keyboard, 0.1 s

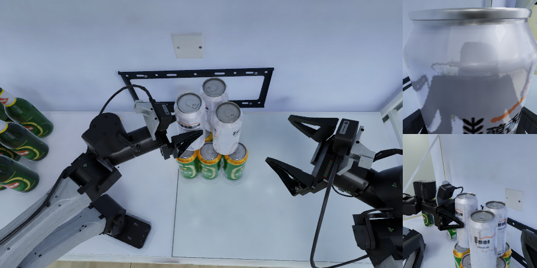R 133 421 205, -85 -9 52, 52 2 85, 98. L -48 506 299, 90 7 43, 44 -3 -90, 66. Camera 787, -4 88 47, 100 5 0

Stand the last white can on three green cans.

L> d1 x41
